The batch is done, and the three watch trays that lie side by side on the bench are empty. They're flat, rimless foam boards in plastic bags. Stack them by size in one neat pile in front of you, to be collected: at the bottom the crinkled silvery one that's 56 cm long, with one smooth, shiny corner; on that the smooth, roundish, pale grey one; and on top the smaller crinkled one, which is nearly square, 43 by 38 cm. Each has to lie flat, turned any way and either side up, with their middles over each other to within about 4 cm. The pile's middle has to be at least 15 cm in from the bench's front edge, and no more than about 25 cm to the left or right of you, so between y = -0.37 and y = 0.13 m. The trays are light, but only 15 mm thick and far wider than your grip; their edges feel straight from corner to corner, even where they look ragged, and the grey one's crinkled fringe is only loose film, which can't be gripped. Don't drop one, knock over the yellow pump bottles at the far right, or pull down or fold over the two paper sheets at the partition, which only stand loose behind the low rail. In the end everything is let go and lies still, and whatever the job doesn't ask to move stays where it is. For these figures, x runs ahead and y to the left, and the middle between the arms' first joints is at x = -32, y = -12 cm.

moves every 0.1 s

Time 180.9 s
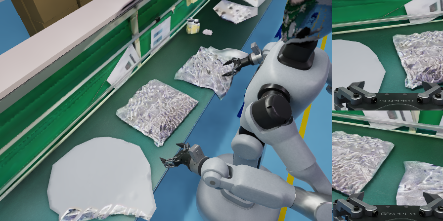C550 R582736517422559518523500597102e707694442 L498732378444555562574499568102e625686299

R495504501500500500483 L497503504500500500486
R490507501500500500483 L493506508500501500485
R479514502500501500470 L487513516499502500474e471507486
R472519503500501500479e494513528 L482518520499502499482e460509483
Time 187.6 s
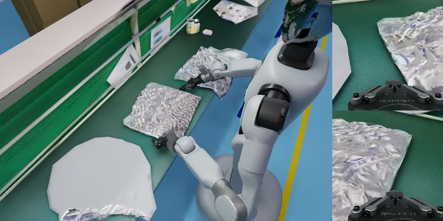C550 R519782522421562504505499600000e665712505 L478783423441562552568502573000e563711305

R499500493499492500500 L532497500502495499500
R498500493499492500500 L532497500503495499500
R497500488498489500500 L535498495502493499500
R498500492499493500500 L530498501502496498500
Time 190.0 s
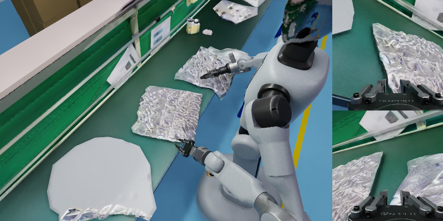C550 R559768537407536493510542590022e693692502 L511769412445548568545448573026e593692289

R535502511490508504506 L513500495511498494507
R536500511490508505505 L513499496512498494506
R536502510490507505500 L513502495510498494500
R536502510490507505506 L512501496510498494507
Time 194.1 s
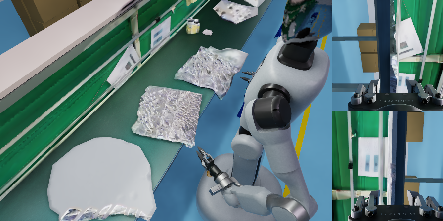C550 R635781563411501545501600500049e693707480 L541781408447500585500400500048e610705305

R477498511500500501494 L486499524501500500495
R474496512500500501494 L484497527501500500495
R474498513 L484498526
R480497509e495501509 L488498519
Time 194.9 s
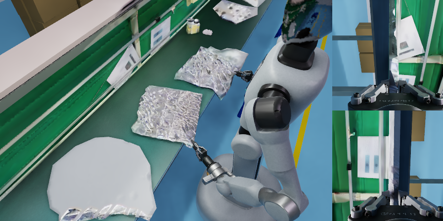C550 R623780569411500545500600500015e691708484 L533781421447499585500400499015e608711311

R500500500500500500486 L499500500500500500486
R500500500500500500486 L499500500500500500486
R500500499500500500486 L499500500500500500486
R500497499 L499494500
R500493500 L499489500
R500491500 L500482500e499491488
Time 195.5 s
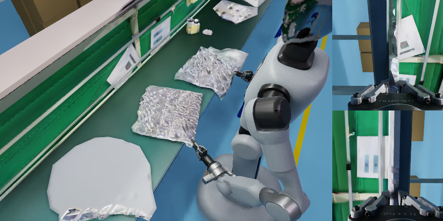C550 R622780568411501545501600499015e692707483 L533780422447500585500400500015e608710310

R500491501 L499480499e499490488
R500492501 L499480501
R500493502 L499484501
R500494502e505492507 L498486500
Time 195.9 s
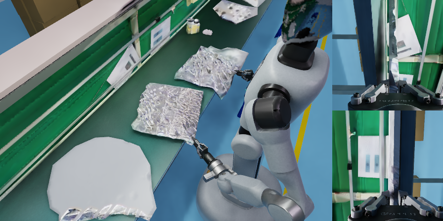C550 R623778569411501545500600499015e694705483 L534773422448500585499400500015e608707306

R500494502e504492508 L498490499
R499495498 L498488499
R499493499 L497485499
R500494500 L498488499
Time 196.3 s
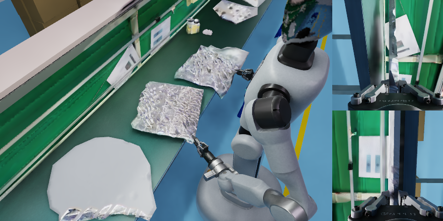C550 R623776568411501545501600499015e696703484 L534770422448500585499400500015e609705304

R500494501 L498493499
R500497501 L498497499
R500497502 L498497499
R500497502 L498497499
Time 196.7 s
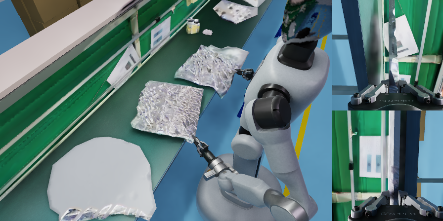C550 R623776568411501545501600499015e696702484 L533769422447500585500400500015e609705304

R500498502 L499498499
R500498501
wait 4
R497500496 L496500497500499500490
R493500492 L493500494500497500490
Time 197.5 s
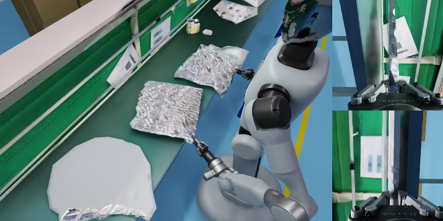C550 R622775568411500545501600500015e697702483 L532769421446500584500400500015e610704304

R485501483 L486500488500493500490
R479501475 L482500483500490500490
R475500470 L479500481500488500490
R474499469500499501490 L478500480500488500490
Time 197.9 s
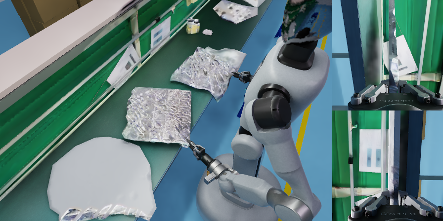C550 R614775559411501545501600501015e699701478 L524769414435500576500400500015e613704306

R474499470 L478500480500489500490
R483500480 L487500488500493500490
R483501478 L487501488500493500490
R479502474 L482501484500490500490e501501502
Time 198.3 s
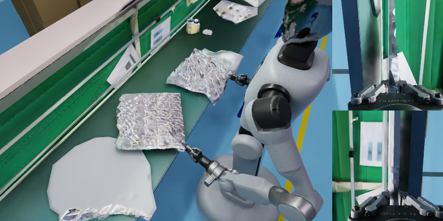C550 R606775551411500545501600501015e700702474 L517768407425499566500400500015e616704308

R474501468499498500490 L477501479500488500490e500502502
R481500476 L486501488500493500490
R482500477 L485501488500492500490
R478501473 L480501482500489500490
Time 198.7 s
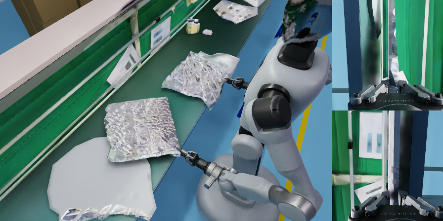C550 R600775544410500544501600501015e701702470 L511768401418499557501400500015e617705309

R473501467 L477501479500488500490e498504504
R481500477 L484501486500492499490e492503497
R481500477 L485500489500493500490
R478501473e496508481 L482500486500490500490
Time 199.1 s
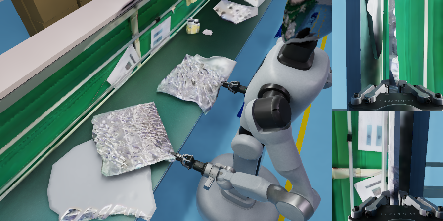C550 R590775533410501544501600501015e700704465 L502768393410500543500400500015e616707311

R473500466e494509477 L477500481500488500490
R482500478 L484501486500492500490e492504500
R482499479 L484500486500492500490e489505498
R478501474499499500490 L481501485500491500490
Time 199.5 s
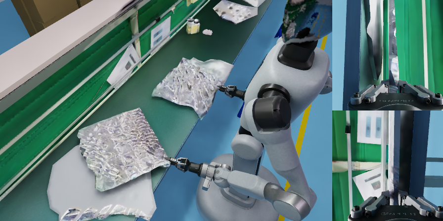C550 R583775524410501544501600501015e699706458 L494768385405500530500400500015e615709313

R472499467 L478501482500489500490
R479499478 L484500487500492500490
R479499478 L485502487500493500490e490506501
R477500475 L482504484500491500490e487507501
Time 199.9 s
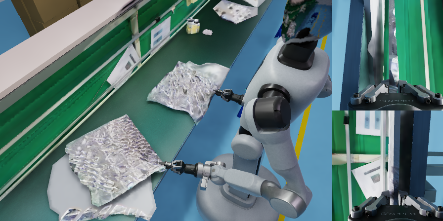C550 R575776514410501543501600500015e697708454 L487769378401500517500400500015e614712316

R472499468 L479503483499491500490
R481499479 L487502491500495500490
R483499482500499501490 L489504491500496500490
R483501482 L488506490500496499490
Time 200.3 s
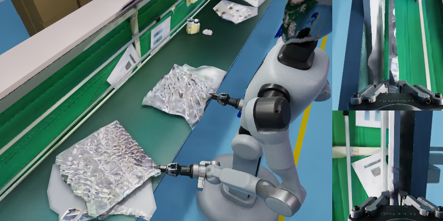C550 R568776506410501543501600500015e694711450 L481770373400500509500400500015e611714317

R482502479499499500490 L487505489500496499490e490505500
R485501483 L490505491e490504499
R490499490 L494502497499499501490
R491499492e498502506 L496504498
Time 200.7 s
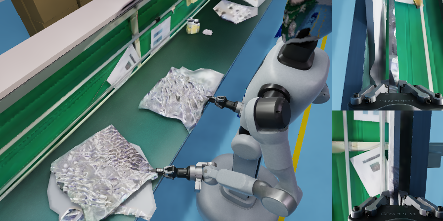C550 R564776501410501543501600499015e692712449 L478771370400500505500400500015e608716318

R491501491e499502508 L495504497
R490501490500498499490 L495505496e492501496
R493501492 L495504497500500499490e492500495
R494500493 L496503499
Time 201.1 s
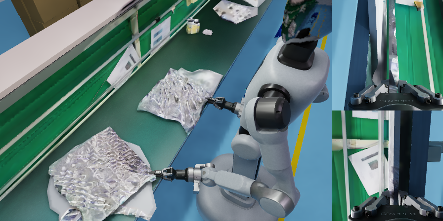C550 R561777499409502542502600500015e692713450 L476773368400501504499400500015e606716317

R494500493 L498503500
R493501493 L497503499
R494502493e498502506 L496504499
R495502494e499501508 L497502499
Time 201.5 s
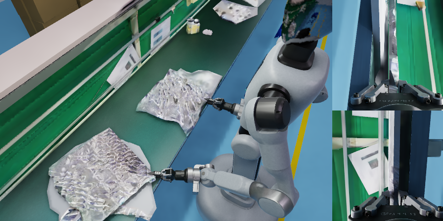C550 R560777497409502542502600500015e691713451 L475774367400501504499400500015e605716317

R496500495 L498501500
R497500497
R498500498
R498500498
R498500498
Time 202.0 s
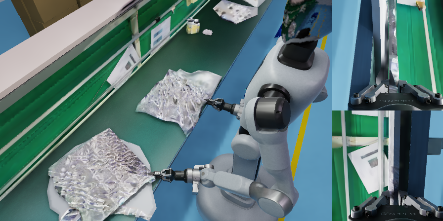C550 R559777497409502542502600500015e691713452 L475774367400501504499400500015e605717317

R499499499
R499500499
hold
R499500500499500498514 L500499500500500498514
R499499500498500496500 L499499500500500496500
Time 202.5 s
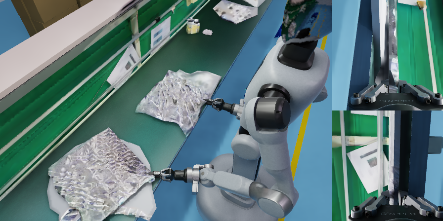C550 R558777496409504542503600499019e692713452 L474774368400502505498400500019e605716316

R500498500496500492518 L499499500500499492516
R500502501494500488511 L500500500500499488508
R502501500493500486513 L501497501500500485512
R504501499493500485509 L502496502500501484509
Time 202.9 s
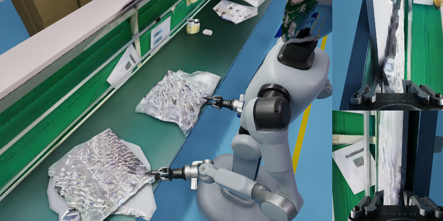C550 R558777497411519541517598492033e696709454 L474774367402517503483401501033e604712310

R512499496494500487506 L509496502500500486507e512487490
R518498493496500490500 L517497502500500489500e522489498
R527499488498500495500 L525500499501500493500
R533499486499501498500 L528499496501501497500
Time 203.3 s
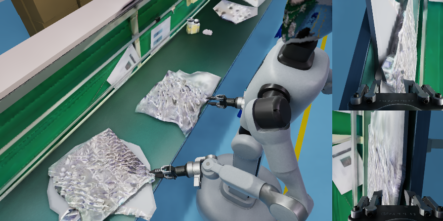C550 R565776493414532539530595487039e704700455 L480773367405532504468405502040e610706307

R527503489 L523502497e524490504
R527502489499500498508 L517504492501502500500e522490504
R531499488499500499508 L515505486501503502500
R534503486499500498506e514476488 L517509481500504501500
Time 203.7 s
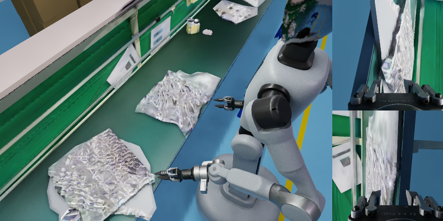C550 R575775489414533539530594486045e709693453 L486772365405529508471404502040e617702307

R534502485499500498505e513477486 L512511478501506502506
R535501486 L506510472501508504506
R537501484 L505513467500508504500
R524502490 L505512478499504501500
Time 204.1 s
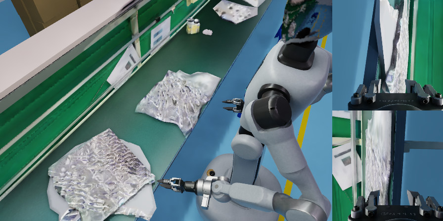C550 R587774483414533539530595486049e714684448 L488774356404521520479402502045e617697301

R523504490 L504512476500505502500
R526501490 L502509471502509506500
R527503488 L501514463500508505500
R520504492 L502516463500508504505
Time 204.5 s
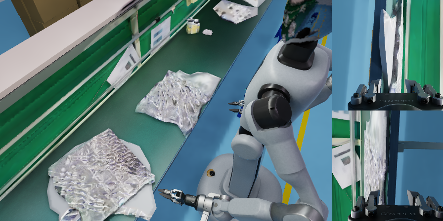C550 R596774479414533539530594486049e716678447 L489776345406512532488401501046e611695297

R514503495e502492493 L501513467501509505505
R511503497e501494493 L501514466499508504500
R508503498 L502512478499504501500
R505503499 L502511483499503501500
